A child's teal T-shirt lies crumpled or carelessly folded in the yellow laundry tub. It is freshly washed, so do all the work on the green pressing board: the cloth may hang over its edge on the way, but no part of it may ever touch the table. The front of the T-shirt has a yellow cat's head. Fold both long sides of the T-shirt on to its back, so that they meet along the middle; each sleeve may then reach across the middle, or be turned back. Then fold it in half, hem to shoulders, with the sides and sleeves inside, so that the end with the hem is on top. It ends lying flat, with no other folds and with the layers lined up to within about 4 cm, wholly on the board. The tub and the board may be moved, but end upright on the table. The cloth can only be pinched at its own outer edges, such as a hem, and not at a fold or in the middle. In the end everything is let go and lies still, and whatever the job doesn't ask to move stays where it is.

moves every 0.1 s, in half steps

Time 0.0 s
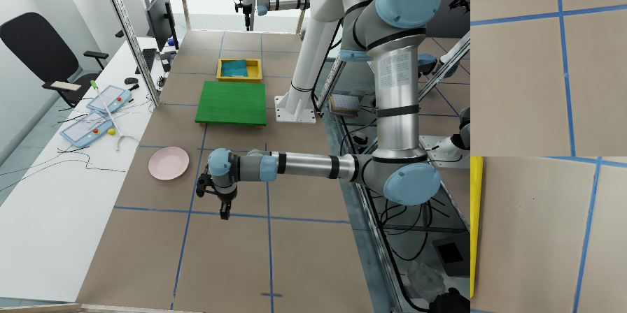C556 R523697717506600498491502600087 L495696323505600495516504599088

R501498486500504500493
R499498472500510500493
R500494434500522500486
R499490402502532502486
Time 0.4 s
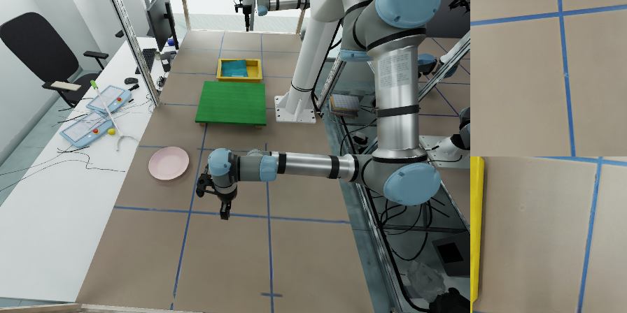C556 R523697713506600498495502600082 L495696323505600495516504599088

R499488361502546502482
R500484329502556502486
R500482307502562502482
R500480295502566502486
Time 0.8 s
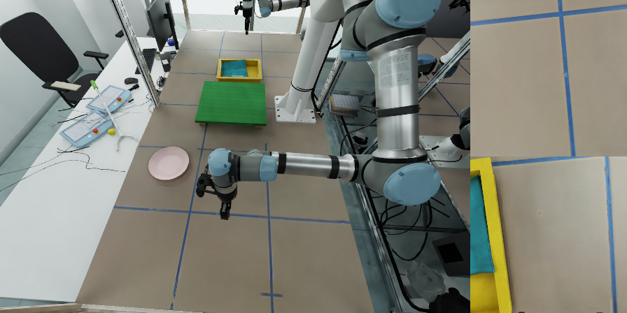C556 R523696698505600498513501599070 L495696323505600495516504599088

R500480287502568504482
R499480285502570504486
R501480283502570504483
R501480283502570504486
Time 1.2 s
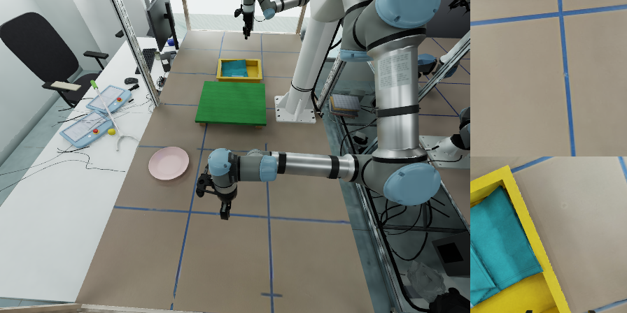C556 R522693669503600499544500590054 L495696323505600495516504599088

R501480283502570502483
R501478283502570502486
R501478283502572502482
R501478283502572504486
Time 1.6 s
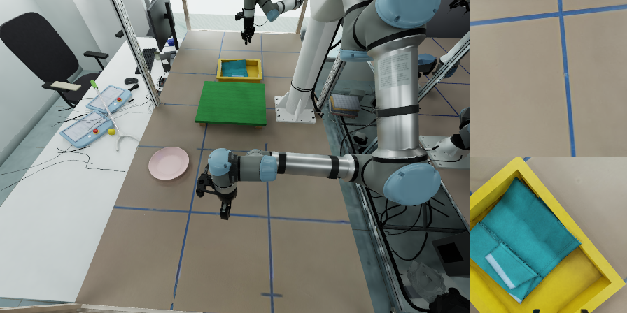C556 R522691646502600499565500576042 L495696323505600495516504599088

R503480297502566504489
R502482311502562504493
R504484349502550502500
R503488381500538502500
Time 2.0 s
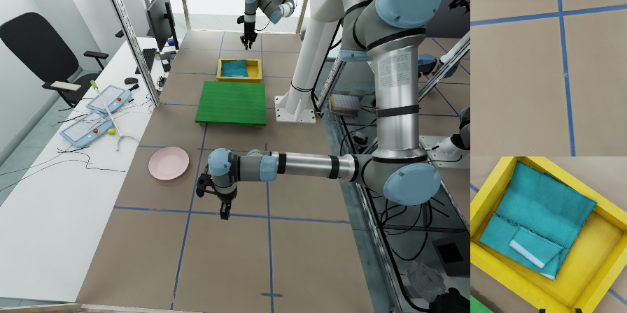C556 R522689620500600500585500553031 L495696323505600495516504599088

R503492423500526500500
R502494454500516500500
R502496476500508500500
R501498488
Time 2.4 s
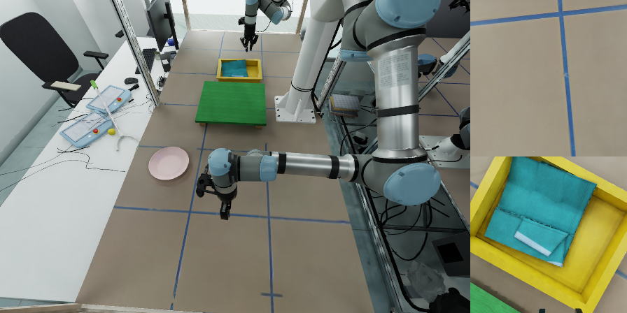C556 R522688613500600500589500546032 L495696323505600495516504599088

R499500494
hold
hold
hold
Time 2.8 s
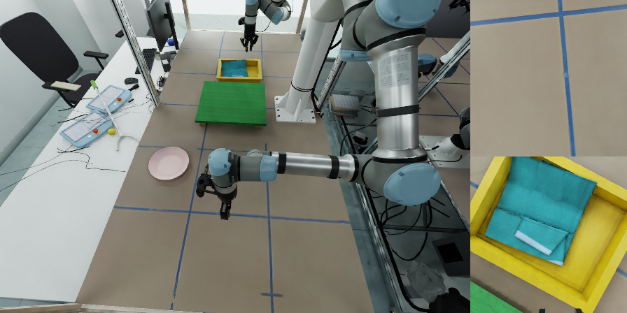C556 R522688612500600500589500546032 L495696323505600495516504599088

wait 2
R498514504500508500500
R497528508500514500500
R491564515500534500500
R488598521500550500500
R483638530500572500500
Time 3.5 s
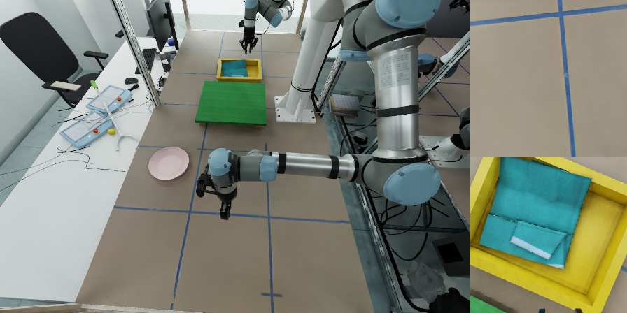C556 R521693613500600500593500538032 L495696323505600495516504599088

R479670536500588500500
R478678538500592500500
R478676540500592500500
R483646534500576500500
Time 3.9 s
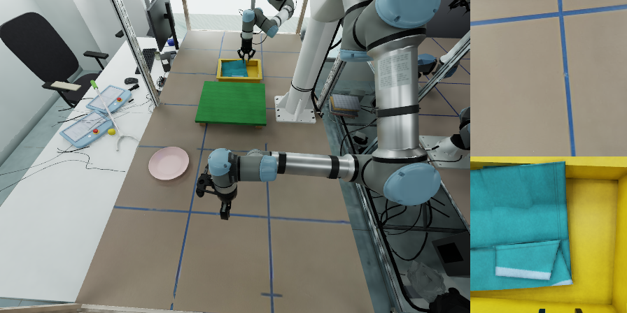C556 R519712617500600500600500503032 L495696323505600495516504599088

R487616527500560500500
R492576519500540500500
R495546511500524500500
R499524506500512500500
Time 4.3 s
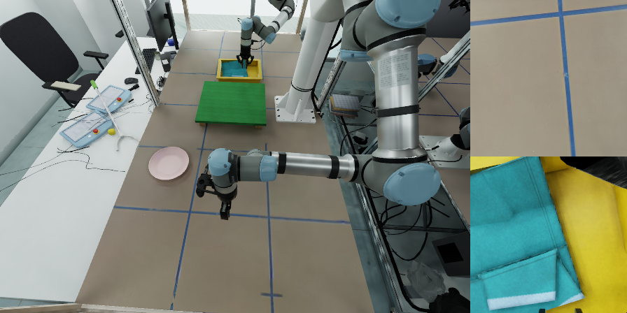C556 R517726620500600500598500479032 L495696323505600495516504599088

R500512504
R500506502
hold
hold
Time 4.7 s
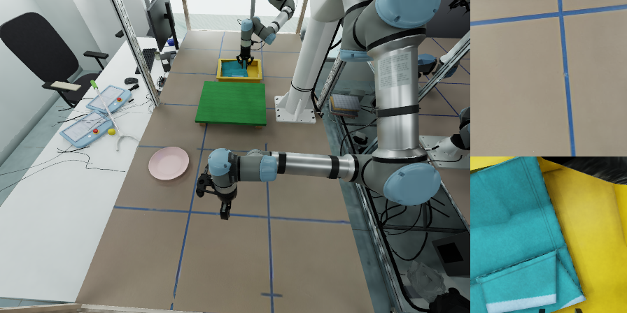C556 R517727621500600500597500477032 L495696323505600495516504599088

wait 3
R498510502
R499522506
R495550513
R494574517
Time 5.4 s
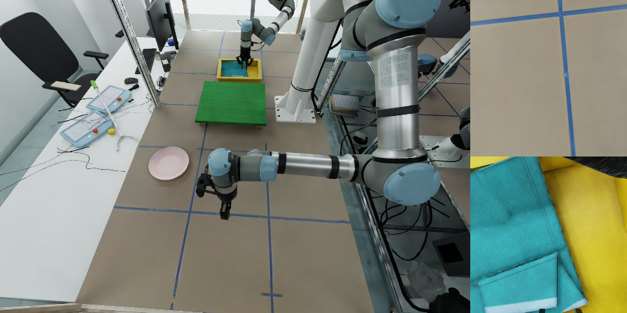C556 R517730621500600500597500477032 L495696323505600495516504599088

R494582517
R496584517
R497568510
R499552506
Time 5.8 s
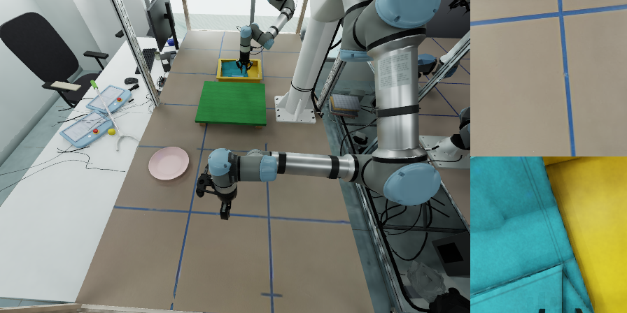C556 R516739623500600500597500477032 L495696323505600495516504599088

R498532502500500500468
R498520500500500500468
R500510498500500500468
R500504498
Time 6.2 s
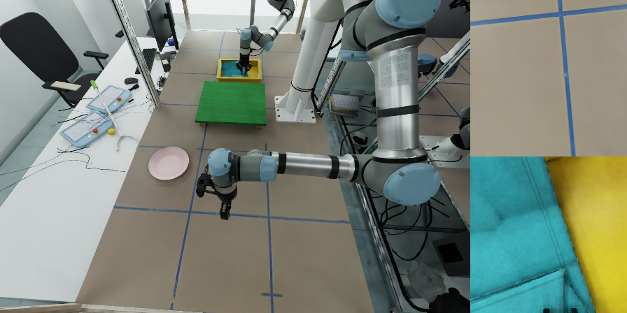C556 R516742624500600500597500477023 L495696323505600495516504599088

R500502498500500500476
R500500498500500500488
R500500498500500500488
R500500498500500500488
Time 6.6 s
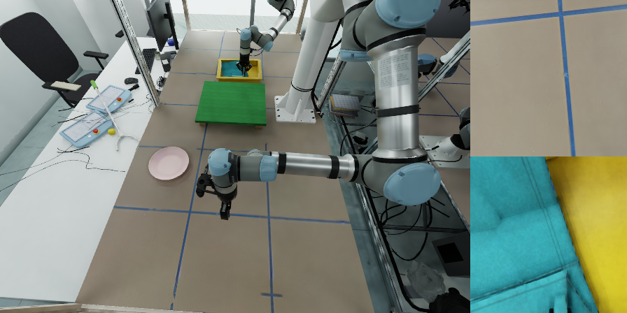C556 R516743624500600500597500477012 L495696323505600495516504599088

hold
hold
hold
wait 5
R500496500 L498498504
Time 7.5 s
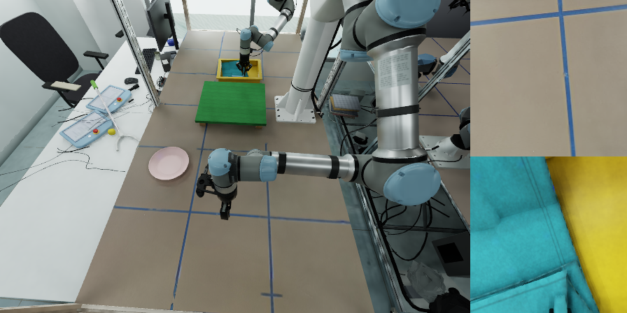C556 R516743623500600500597500477012 L495696323505600495516504599088

R500492500 L499494508500502502500
R498482500500498500490 L498488518502506502500
R498474500500494500490 L495484527502508504500
R496462502500484500490 L494476541505512506494
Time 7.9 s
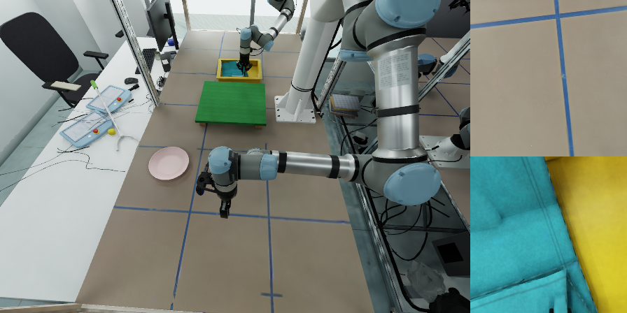C556 R516741623500600500597500478012 L494695325504600496517503598088

R494454503500474500490 L493470551507514507494
R490442503500458500490 L490462563509518509492
R488432503500444500490 L487456574509520511490
R484420506500424498490 L484446588511524513494
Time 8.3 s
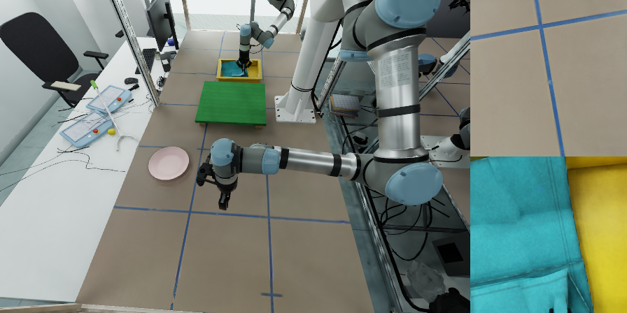C556 R515735624500600501600500493012 L493690332500600499524501597081

R482412506500410498490 L483440598511528513500
R478402506500390498490 L480432610513532515495
R476394504500374498490 L481428618514534517500
R473388507500354498490 L480424625514536517500
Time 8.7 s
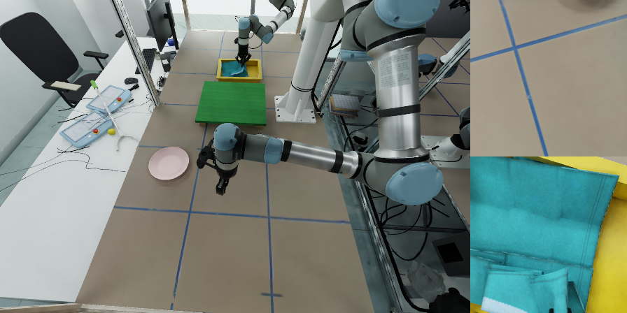C556 R513724624501600501593499535012 L491683344495600504536498593077

R471384507500340498490 L478422629514536519500
R467380507500328496490 L478420631516538519500
R465374509502320496490 L479418633516538519500
R461366510501312494490 L479418633516538519495
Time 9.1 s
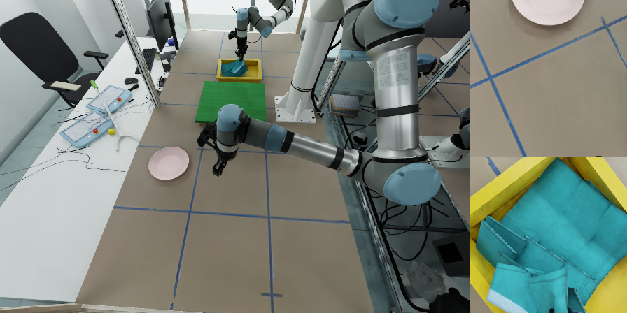C556 R510711625501600502555497583012 L488673359488599512550495587075

R459358510501302492490 L479418635516538519495
R455346512503294490490 L479418635516538519493
R451334513503286490490 L479418635516538519490
R449316515505282485490 L479418633516538519494
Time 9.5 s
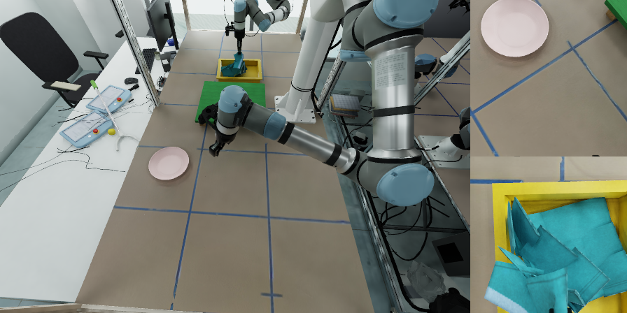C556 R506699626502600504497496600012 L486664375483596521563494578070

R445300515506278483490 L479418633516538519500
R443278517508284481490 L479418633516538519495
R439258518512288479490 L479418635516536521500
R440234520516300478490 L479418635516536521500
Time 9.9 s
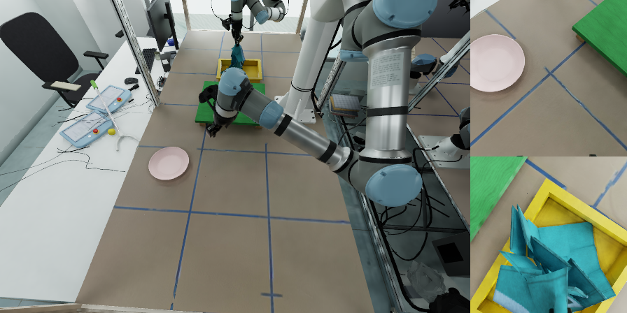C556 R501684627503600508442495581012 L483654391480593530574495567065

R440212520520314476490 L481418634516536521500
R444192521524334476490 L481418634516538519495
R450174521528352475490 L481418632516538519500
R455164516534378477490 L481418632516538519494
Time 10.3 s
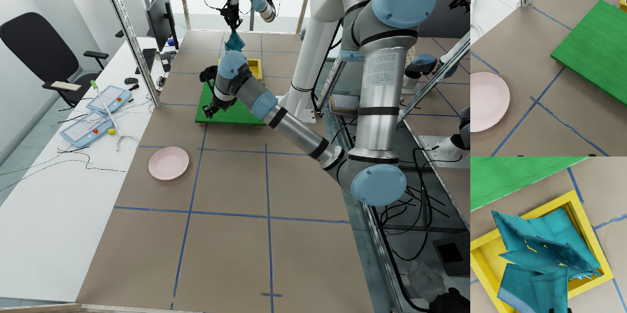C556 R495664628502599515411495546012 L481646405478590538583497556064

R463162512536404478490 L481418632514538519490
R472178497538432482490 L481418632514538519495
R478206480537458486490 L481418632514536519500
R480250456531478491490 L481418632516536519495
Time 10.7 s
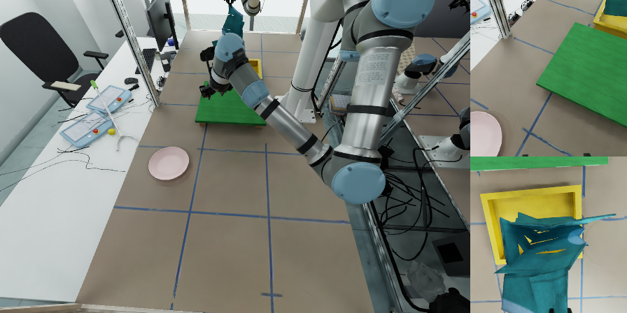C556 R489622628502595532400499509012 L478634423477585548591502540055

R478286436530488495490 L481418632516536519500
R473320408524494496490 L481420632516538519500
R469344388522498498490 L480420630516538519500
R465372363518498498490 L482420630516538519500
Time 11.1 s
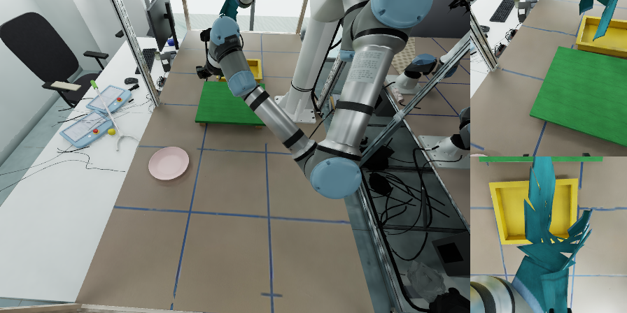C556 R486599619502591542400500505012 L475625438479580557596507526054

R461394343514498499490 L482420630516538519500
R455420320510500499490 L482422626516536517500
R449440302506500499490 L484424624514534517500
R446456292 L485430614513532515500
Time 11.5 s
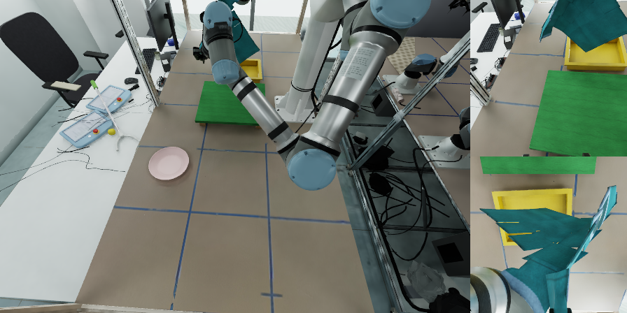C556 R481589601503589546400501505012 L473616452482575564598512514054

R446468290 L486436606511530515500
R449474302 L487442594511526513500
R452480314 L488450584509524511500
R458482335 L491458569507520509500
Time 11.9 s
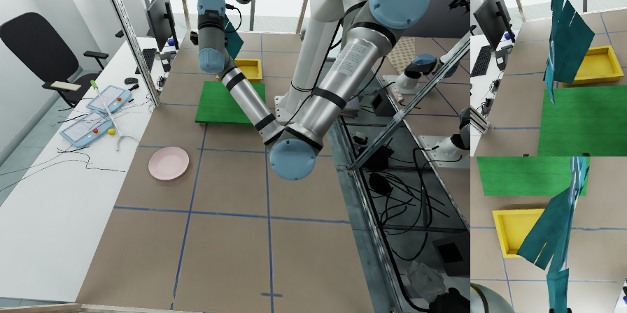C556 R474585574503588547400501505012 L471608465486570570598518502054

R464486353 L492464559507516507500
R470488376 L494472545505512506500
R474490396 L495478535504510504500
R483492427 L498486524502506504500
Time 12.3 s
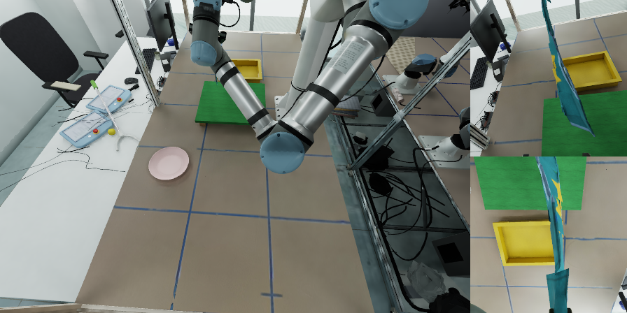C556 R470584560503588547400501505012 L470605471488568572598521497054

R489494453 L499492514
R493496473 L501496508
R497498486 L500498504
R497498492
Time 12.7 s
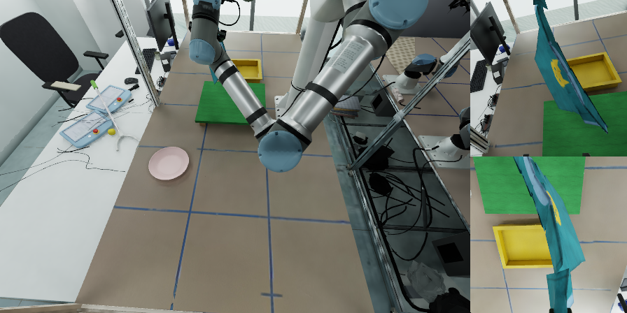C556 R469584555503588547400501505012 L470604472488568572598522496054

R500498496
hold
hold
hold
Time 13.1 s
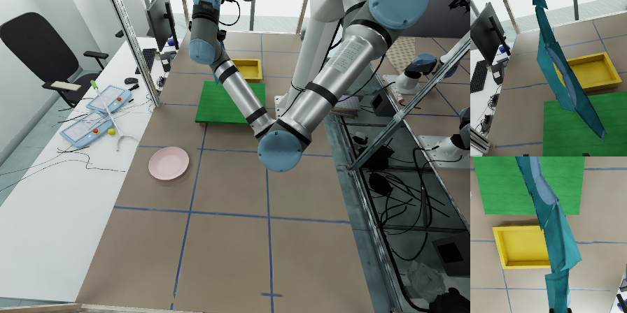C556 R468583554503588547400500505012 L470604472488568572597522495054

R499500494
R497498486
R497498486
R497500490
